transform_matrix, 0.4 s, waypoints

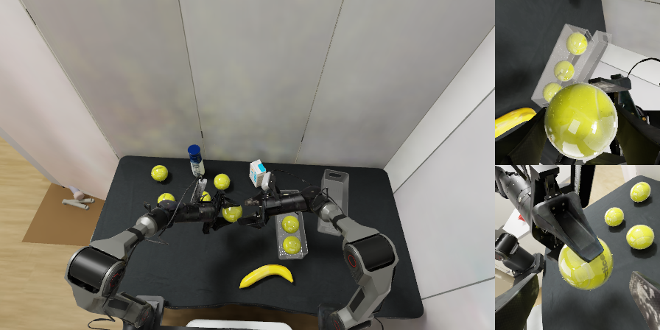R 293 5 210, -5 92 -39, 87 -15 -48, 91. L 296 45 195, 28 -82 -50, 50 -32 80, 64. Camera -91 0 1060, 55 0 -83, 4 -100 2
right matrix: 0.498 0.866 -0.052 0.293 0.360 -0.152 0.920 0.005 0.789 -0.477 -0.387 0.210; gripper: 0.091
left matrix: 0.819 0.501 0.279 0.296 0.475 -0.318 -0.821 0.045 -0.323 0.804 -0.499 0.195; gripper: 0.064

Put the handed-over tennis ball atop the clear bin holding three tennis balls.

right matrix: 0.491 0.870 -0.032 0.295 0.355 -0.167 0.920 0.041 0.795 -0.463 -0.390 0.196; gripper: 0.092
left matrix: 0.820 0.498 0.281 0.297 0.474 -0.318 -0.821 0.044 -0.320 0.807 -0.497 0.196; gripper: 0.049
